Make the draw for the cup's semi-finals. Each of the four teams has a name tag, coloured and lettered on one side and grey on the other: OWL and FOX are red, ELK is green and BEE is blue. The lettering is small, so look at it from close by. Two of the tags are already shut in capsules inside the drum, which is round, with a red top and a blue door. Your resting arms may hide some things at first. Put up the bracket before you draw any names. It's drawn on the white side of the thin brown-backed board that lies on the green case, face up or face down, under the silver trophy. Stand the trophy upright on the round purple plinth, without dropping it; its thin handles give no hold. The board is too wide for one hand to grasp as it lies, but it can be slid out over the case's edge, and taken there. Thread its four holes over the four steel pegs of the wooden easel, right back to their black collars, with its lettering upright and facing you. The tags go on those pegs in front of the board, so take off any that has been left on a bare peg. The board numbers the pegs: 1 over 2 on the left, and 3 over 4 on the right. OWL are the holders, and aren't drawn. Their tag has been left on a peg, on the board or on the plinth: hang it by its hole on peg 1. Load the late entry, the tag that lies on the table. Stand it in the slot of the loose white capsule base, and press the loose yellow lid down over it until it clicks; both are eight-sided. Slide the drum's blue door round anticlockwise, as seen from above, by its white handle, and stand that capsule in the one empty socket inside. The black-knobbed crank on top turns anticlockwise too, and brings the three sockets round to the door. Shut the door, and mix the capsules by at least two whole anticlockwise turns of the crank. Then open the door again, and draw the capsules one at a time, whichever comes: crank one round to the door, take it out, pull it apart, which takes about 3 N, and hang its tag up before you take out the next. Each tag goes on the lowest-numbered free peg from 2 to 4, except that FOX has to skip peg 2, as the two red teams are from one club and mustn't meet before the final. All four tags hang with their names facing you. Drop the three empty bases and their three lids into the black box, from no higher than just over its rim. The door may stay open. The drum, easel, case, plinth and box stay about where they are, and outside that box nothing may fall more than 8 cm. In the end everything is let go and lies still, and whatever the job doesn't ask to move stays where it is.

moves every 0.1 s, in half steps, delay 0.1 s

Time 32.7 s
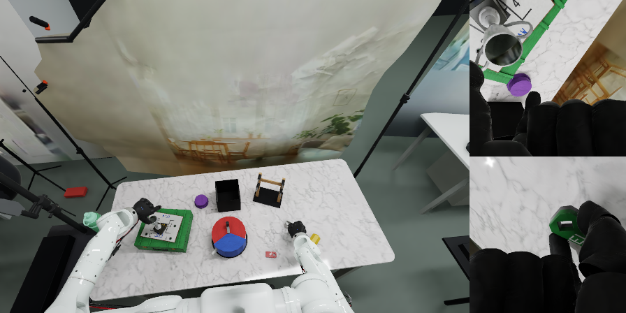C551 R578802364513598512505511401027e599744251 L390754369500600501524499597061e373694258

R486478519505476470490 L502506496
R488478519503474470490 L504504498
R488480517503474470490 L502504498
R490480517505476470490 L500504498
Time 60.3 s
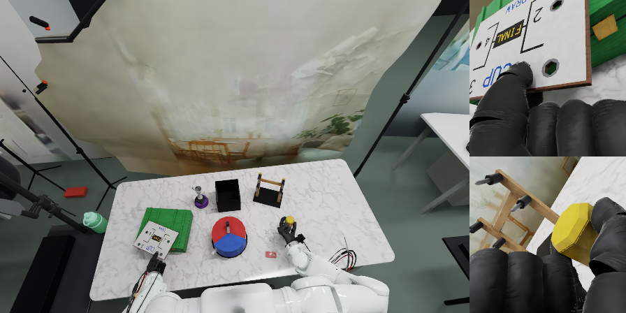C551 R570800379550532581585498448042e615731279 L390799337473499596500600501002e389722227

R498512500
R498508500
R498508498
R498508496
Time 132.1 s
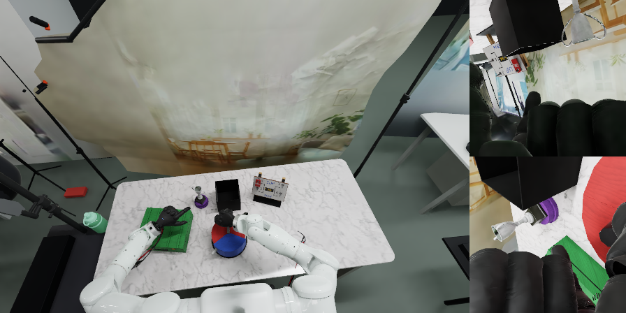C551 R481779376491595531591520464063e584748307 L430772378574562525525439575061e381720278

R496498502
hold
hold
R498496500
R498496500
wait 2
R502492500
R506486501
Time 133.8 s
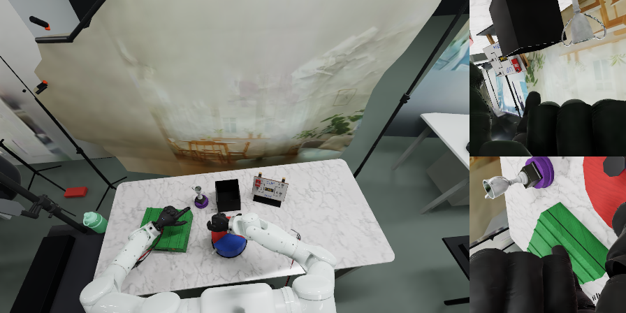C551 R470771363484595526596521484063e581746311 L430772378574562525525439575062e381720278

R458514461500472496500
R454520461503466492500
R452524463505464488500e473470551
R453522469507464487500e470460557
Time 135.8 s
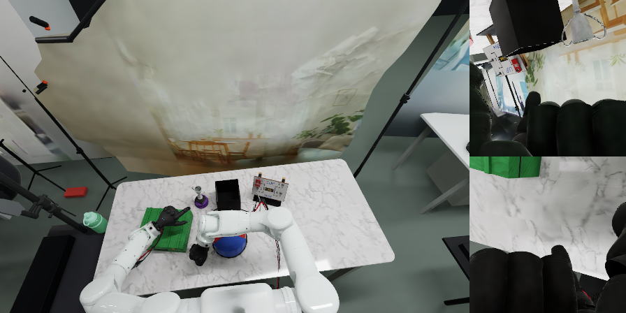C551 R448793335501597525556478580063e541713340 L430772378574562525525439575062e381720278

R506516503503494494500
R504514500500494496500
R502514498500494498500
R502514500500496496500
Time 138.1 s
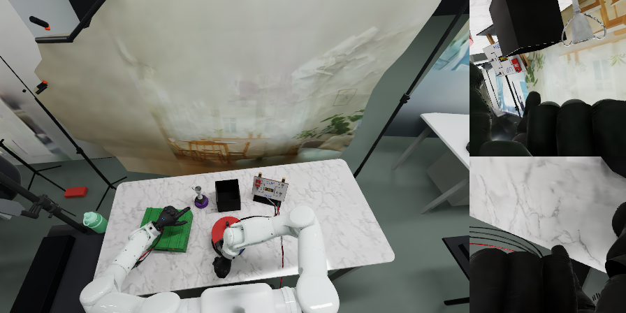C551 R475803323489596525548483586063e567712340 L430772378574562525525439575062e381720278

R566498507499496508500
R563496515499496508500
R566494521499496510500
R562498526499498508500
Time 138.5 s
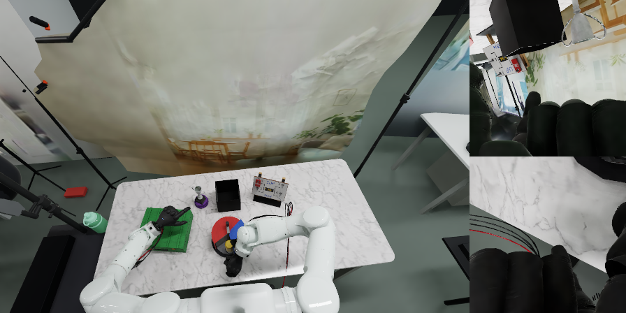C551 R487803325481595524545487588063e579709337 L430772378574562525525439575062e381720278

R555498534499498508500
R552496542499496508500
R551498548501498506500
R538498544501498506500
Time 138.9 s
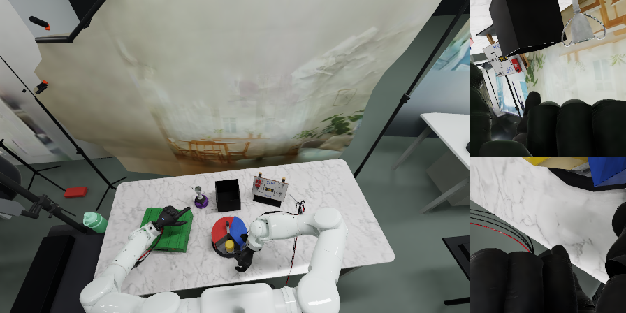C551 R498802331474594522543491590063e588706334 L430772378574562525525439575062e381720278

R528498539499498506500
R520498536499500506500
R517500530
R514500524502500502500
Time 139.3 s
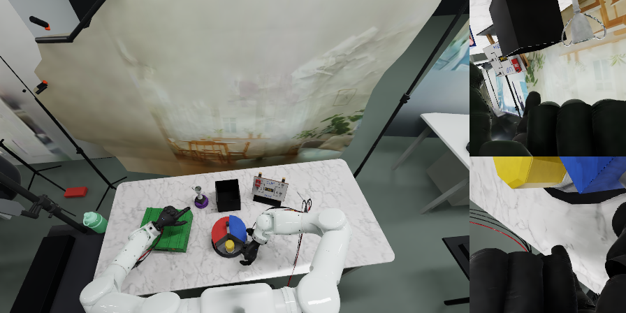C551 R504802338470593521542493590063e590705333 L430772378574562525525439575062e381720278

R508498519
R506498519502500502500
R506496519502500504500
R506496519
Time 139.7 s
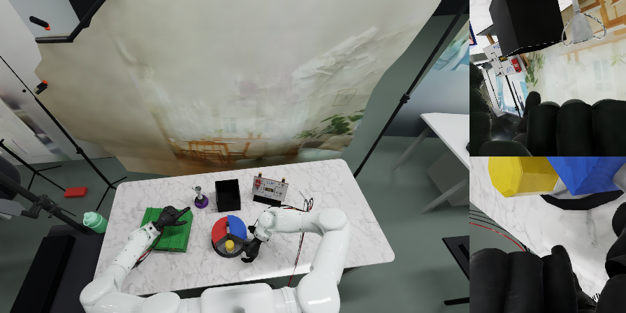C551 R505802340468592521541494591063e591705333 L430772378574562525525439575062e381720278

R506498519500500502500
R503498514
R499498508
R498498504
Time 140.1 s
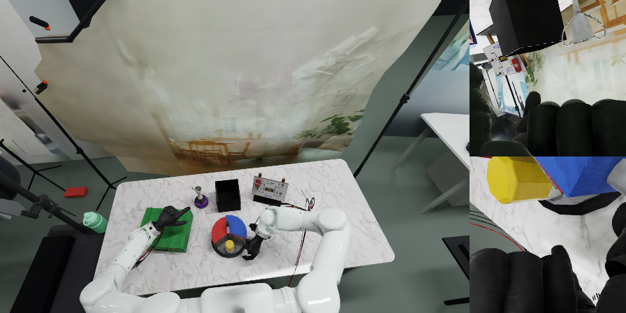C551 R507802343467592521541494591063e591705333 L430772378574562525525439575062e381720278

R498498504
R498498504
R498498504
R498498502
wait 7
R497500494
R493500485
R506474484
R517450488
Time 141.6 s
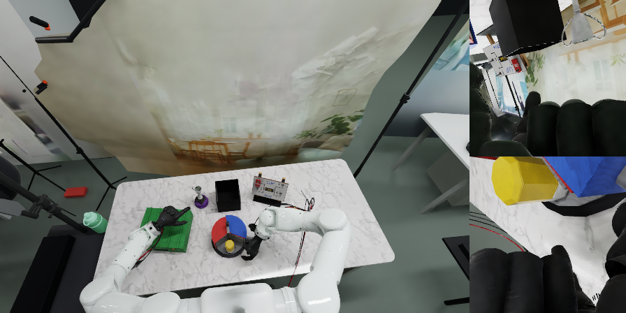C551 R505800342467592521542494591063e592704332 L430772378574562525525439575062e381720278

R509446487498506500500
R494454477496512498500
R476472475494522497500
R462480480494532497500
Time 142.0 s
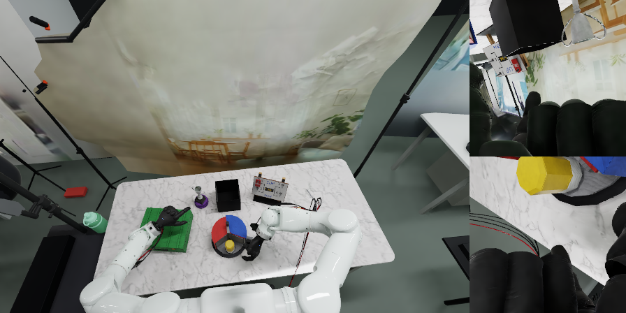C551 R505791340470593523551495586063e597700330 L430772378574562525525439575062e381720278

R457486489494534499500
R454486495496532500500
R455486509496528500500
R457484512496518502500
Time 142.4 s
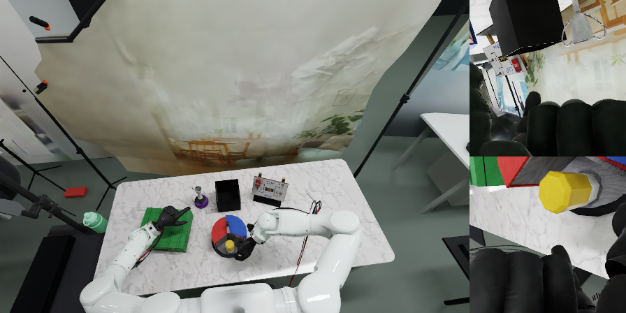C551 R496787341477593527571497571063e597701329 L430772378574562525525439575062e381720278

R462488514496514502500
R470494513498512500500
R483498504
R488502501498502502500
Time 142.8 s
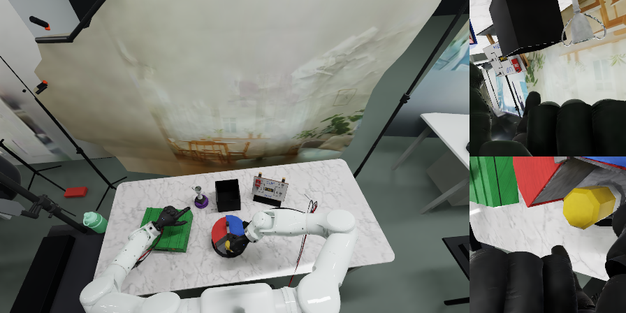C551 R490785344478593528576498565063e595703331 L430772378574562525525439575062e381720278

R487506505496504502500
R485508507
R485506505498502500500
R488506503498504500500
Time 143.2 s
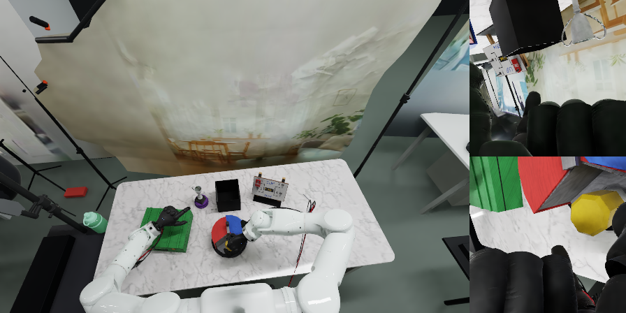C551 R487785346478593528578499563063e593704332 L430772378574562525525439575062e381720278

R490506503
R490506503498502500500
R494504499
R498504496
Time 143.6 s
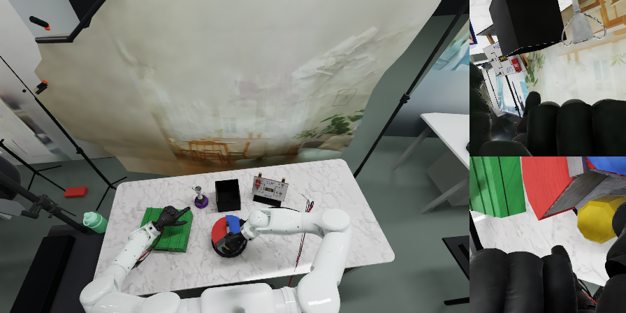C551 R485786347478593528579500561063e591704333 L430772378574562525525439575062e381720278

R500504496
R501504494
R499504494
R499504494
R500504496
hold
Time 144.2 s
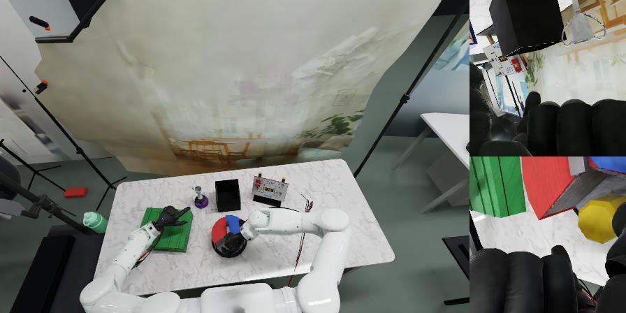C551 R485786347479594528579500561063e591705333 L430772378574562525525439575062e381720278

hold
R500518500
R498532500
R498536498
R498530500
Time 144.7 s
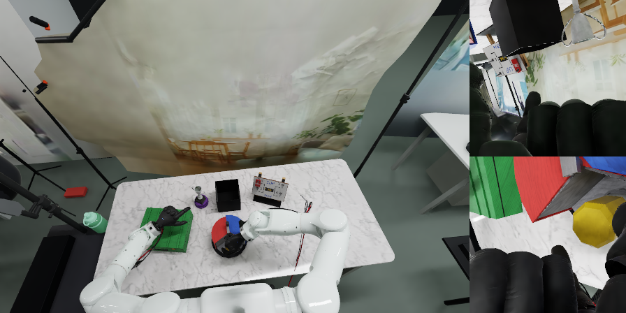C551 R485791347479594527579500561063e590707333 L430772378574562525525439575062e381720278

R500524502
R500518500
R500516498
R500516500
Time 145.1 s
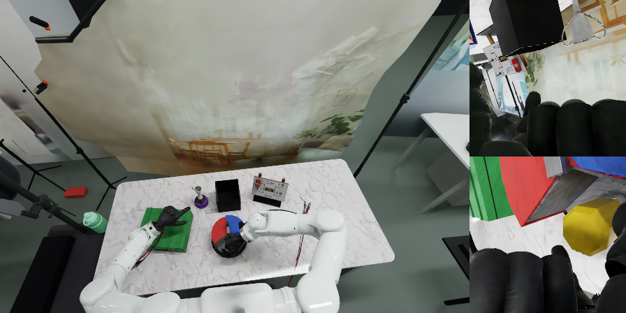C551 R485794347479594527579500561063e588709333 L430772378574562525525439575062e381720278

R500516500
R500516500
R500510500500500500466
R500504500500500500466
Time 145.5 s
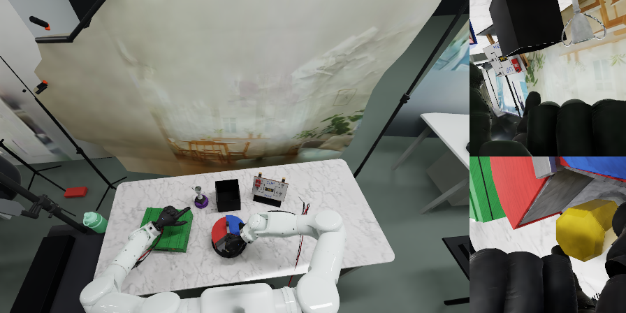C551 R485797347479594527579500561046e587710333 L430772378574562525525439575062e381720278

R500500500500500500486
R498500500500500500491
R498500500500500500491
R500500500500500500491
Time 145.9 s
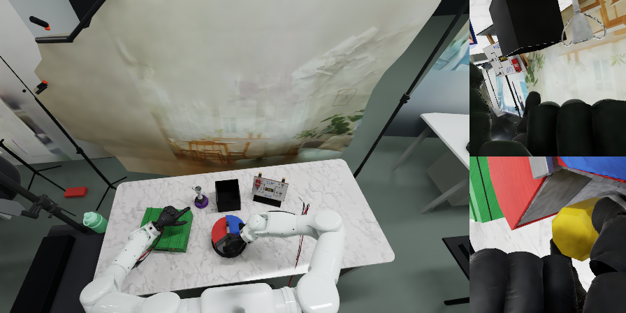C551 R485797347479594527579500561042e588710333 L430772378574562525525439575062e381720278

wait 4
R500472500 L504498498499500488500
R500442500 L508494497498500476500
R498422504 L511496493497500472500
R497420506 L511496493497500472500
R497420506501502514490 L511496493497500472500
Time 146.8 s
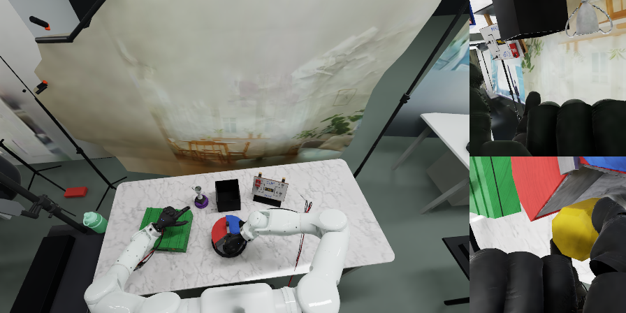C551 R485786347480594527579500561042e592705332 L432770377585547524514436576062e383724279

R495418508499504530490 L511494491497498472500
R499448506500504522490 L507496493498498482500
R501450506500504522490 L511494491498498482500
R498436504499504532490 L513486489499498474500
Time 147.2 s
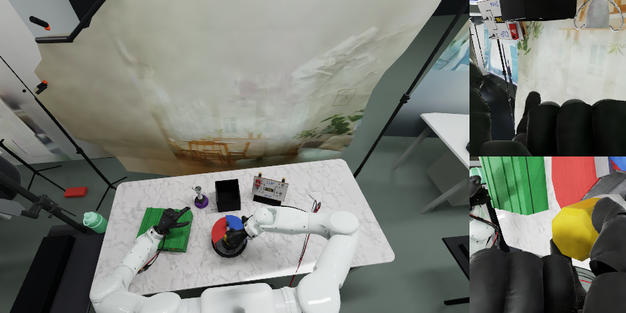C551 R485774348467590527580512559042e597703329 L433769376590535525504436577062e384727279

R503432514500506536490 L522484480499498470500
R504438517502506536490 L522482478499496470500e510528477
R506446521504504535490 L529478477499498472500e509526471
R507452525504504535490 L533476475497498470500
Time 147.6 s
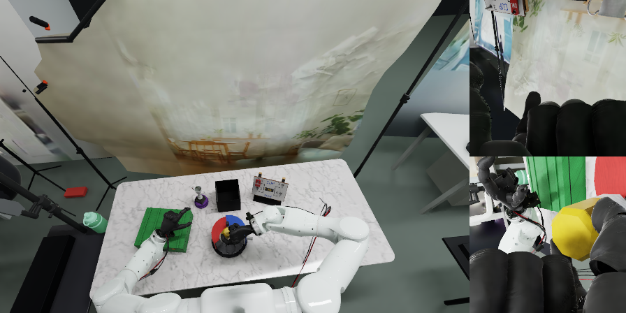C551 R485760351444577530575533557042e604704323 L437764372595514527488437577062e386731277

R507452533504504535490e514522479 L543472474495500469500
R506450535504504535490 L551472471495502471500
R504442537502504534490 L557470472495504473500
R502440538501504532490 L559470474493504473500e511522475
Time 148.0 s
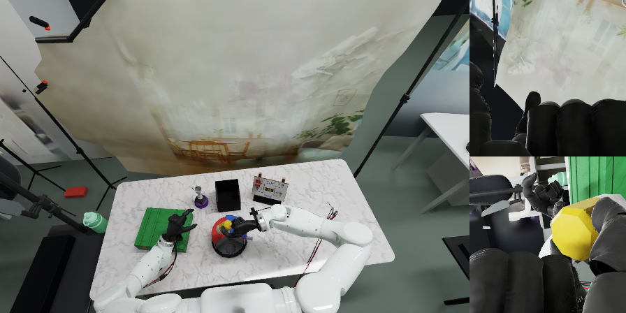C551 R486751356429562533567548556042e606707320 L445759368596498527477443579062e387733273

R501456528500502522490 L542480482494504481500e512522477
R498460522498500518490 L534484485495502485500
R498458522498500520490 L531484491495502487500
R498458524500500518490 L535484490497504488500
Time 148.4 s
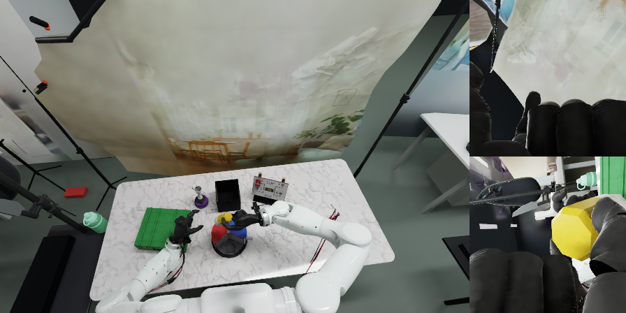C551 R486740362419548533558560555042e605709320 L454754365596486525471450582062e389737270

R498468518501500514490 L527488491497504490500
R497476514501500510490 L519494492497502494500
R497488506 L519496494e509514489
R498494502 L520496498498500496500e511516489
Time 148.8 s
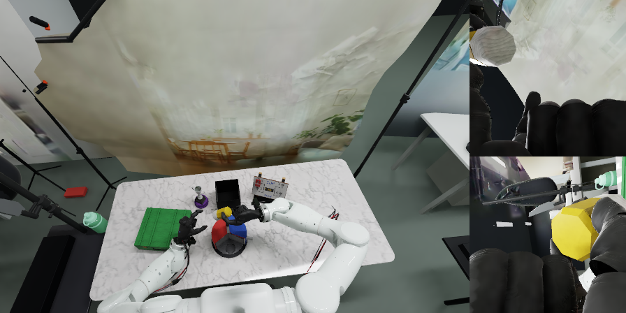C551 R486736365416543533554564555042e604709321 L458753363595482523471452583062e390738269

R498496500 L516494500
R498496500 L516494500
R498496500 L514494499498502498500
R498496500 L516494498
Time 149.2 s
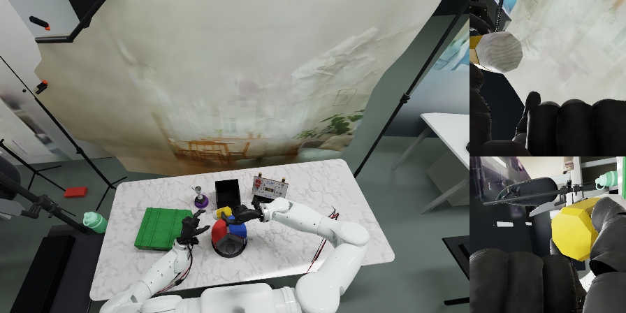C551 R486736365416542533554564555042e604710321 L461752363595480523470454583062e391740268

L514494499500502496500
L508498499e509510495
Le507508493
hold
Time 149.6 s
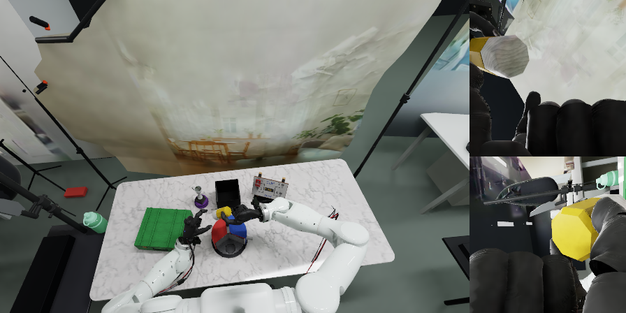C551 R485736365416542533554564555042e604710321 L463751363595478523470454583062e392741268

hold
hold
hold
L517496506502496498500
L531492511502494496500
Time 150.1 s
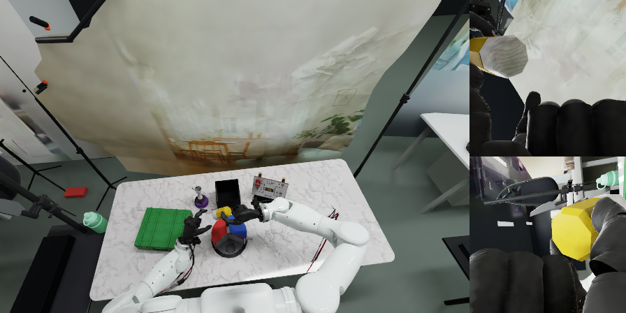C551 R485736365416542533554564555042e604710321 L464751364595478524469454583062e393742268

L533488513503496494500
L527490511505496494500
L521492508
L517494506
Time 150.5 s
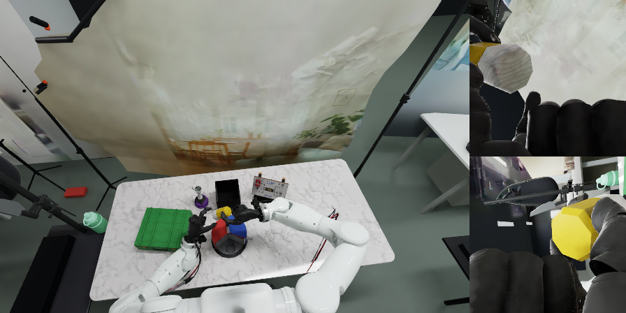C551 R485736365416542533554564555042e604710321 L470749365593474526465453581062e397745270

L514494505
L516494506
L516494504
L516492504
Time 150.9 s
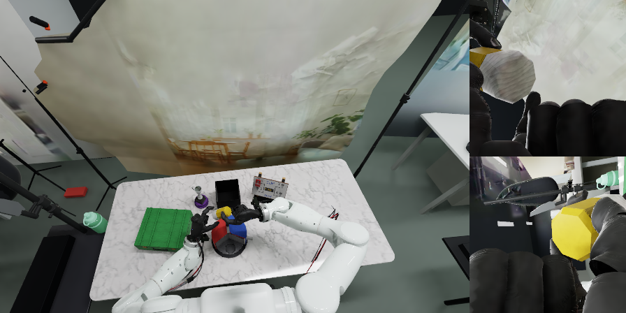C551 R485736365416542533554564555042e604710321 L472749366593474526465453581062e398747271

L510494503
L506496501500500500467
L502498500500500500467
L500498500500500500487
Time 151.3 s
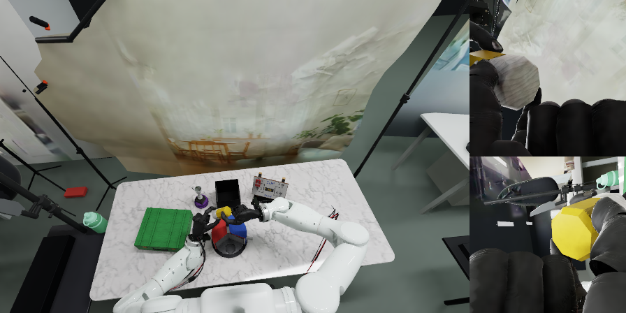C551 R485736365416542533554564555042e604710321 L474748367593475526465453581044e399747271

L500498500500500500490
L500498500500500500490
L500500500500500500490
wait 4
R512492499
R522482498
R536470498
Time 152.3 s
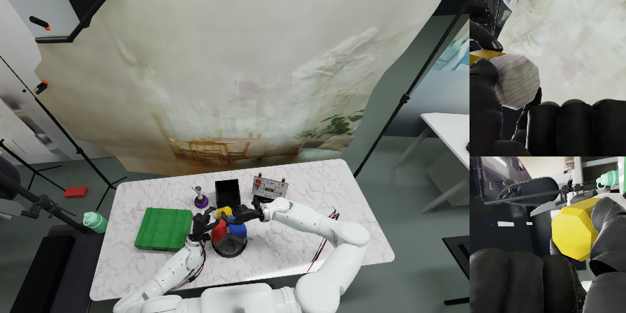C551 R487735365416542533554564555042e605709320 L474748367593475526465453581044e399747271

R542464498
R546462501
R544462501
R540490524501510490490
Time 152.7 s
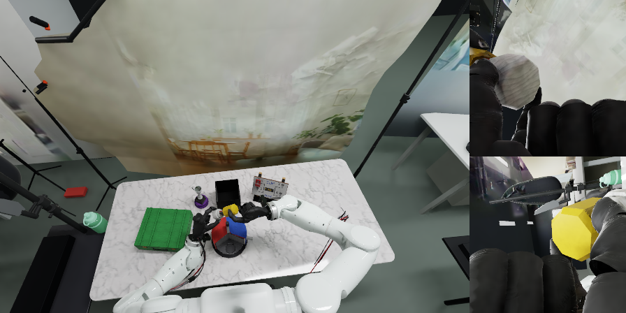C551 R495728364415542533553564555042e610705316 L474748367593475526465453581044e399747271

R537516548502520482490
R529522547502520484490
R515530548502518484490
R504542555502518480490
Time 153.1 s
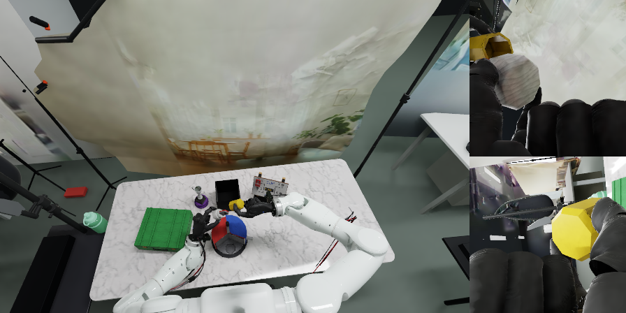C551 R501731373425550544567557548042e612703314 L474748367593475526465453581044e399747271

R498542556502518480490
R492542555502518482490
R486544555502516482490
R482548554504516482490
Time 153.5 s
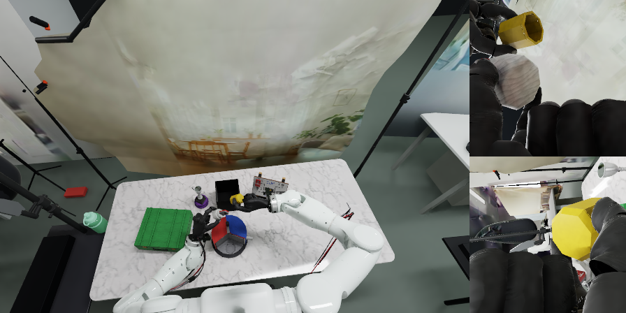C551 R499740385439559553579547539042e610703317 L474748367593475526465453581044e399747271

R490532535503510488490e484514514
R491534533503510488490e482516514
R489542547504514484490
R482550552504516482490
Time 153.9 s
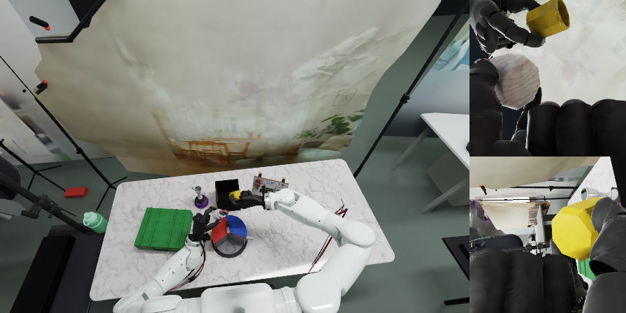C551 R497746392448562559585539534042e606705321 L474748367593475526465453581044e399747271

R490534535503510488490
R490534535505510488490
R489546547508514485490
R483554550506514483490
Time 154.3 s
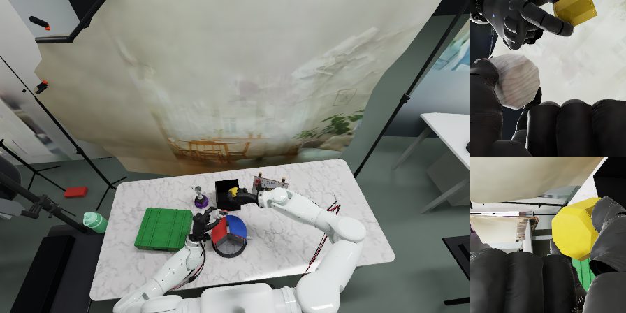C551 R494754402461564567592528527042e600707326 L474748367593475526465453581044e399747271

R491538531503508488490
R495536532505508488490
R496542540505512486490
R490544537505512486490
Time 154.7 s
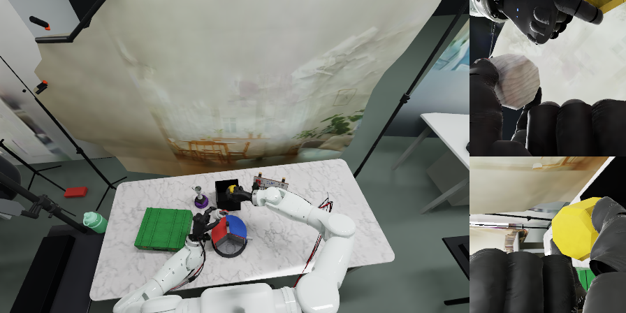C551 R492760409470564571595520522042e594709330 L474748367593475526465453581044e399747271

R493536529505508490490
R498528520503506492490
R503526514501504494490
R501526508
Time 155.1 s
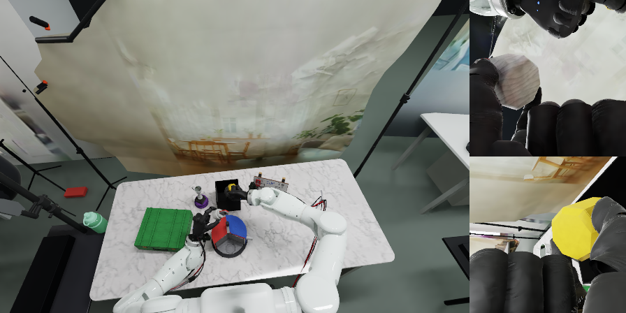C551 R490766414478563574597514517042e589711332 L474748367593475526465453581044e399747271

R501526506
R502522504500502498490
R502520502
R502520502
